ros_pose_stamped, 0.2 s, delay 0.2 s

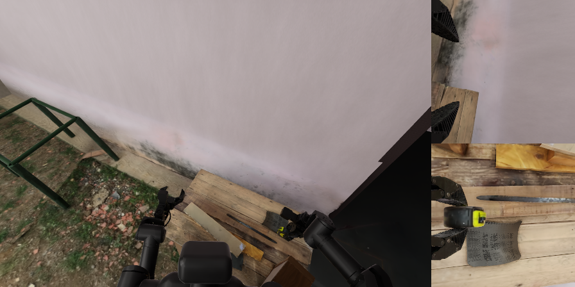R 364 -427 96, 14 20 -97, 89 -46 3, 34. L 594 237 154, 95 -11 -28, -12 -99 -1, 95. Camera -63 -33 1232, 70 2 -71, 5 -100 2
right_pose: {position: {x: 0.3642, y: -0.4271, z: 0.0956}, orientation: {x: -0.847, y: -0.517, z: -0.112, w: 0.052}}
right_gripper: {position: 0.0337}
left_pose: {position: {x: 0.5936, y: 0.2369, z: 0.1543}, orientation: {x: 0.798, y: -0.053, z: 0.599, w: 0.032}}
left_gripper: {position: 0.0946}

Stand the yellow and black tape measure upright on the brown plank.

right_pose: {position: {x: 0.3331, y: -0.4429, z: 0.0827}, orientation: {x: -0.849, y: -0.512, z: -0.122, w: 0.057}}
right_gripper: {position: 0.0000}
